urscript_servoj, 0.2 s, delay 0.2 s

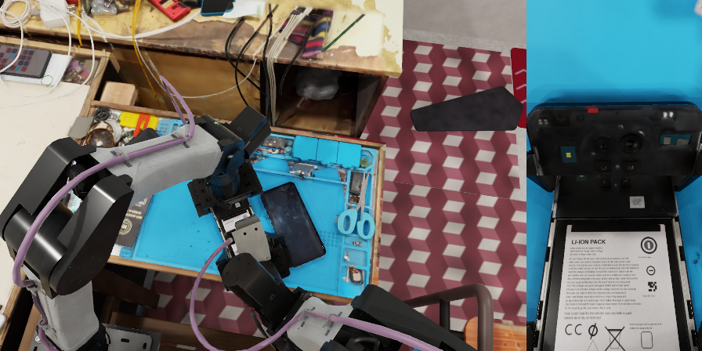R joints 61 101 23 33 22 20, 220 23 21, 64 40 -65, 53 -85 0, 76. L joints -30 115 72 -47 0 -61, 304 75 25, 0 0 -100, 52 -85 0, 74. Camera 53 -37 798, 37 6 -93, 16 -99 0
servoj([1.0714, 1.7671, 0.4051, 0.5811, 0.3838, 0.3558]) # right
rq_move(40) # right
servoj([-0.5215, 2.0055, 1.2514, -0.8180, 0.0027, -1.0705]) # left
rq_move(44) # left

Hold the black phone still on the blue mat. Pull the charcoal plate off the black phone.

servoj([1.0741, 1.7748, 0.3904, 0.4972, 0.3561, 0.3536]) # right
rq_move(79) # right
servoj([-0.4836, 2.0104, 1.2895, -0.7774, -0.0702, -1.0503]) # left
rq_move(79) # left
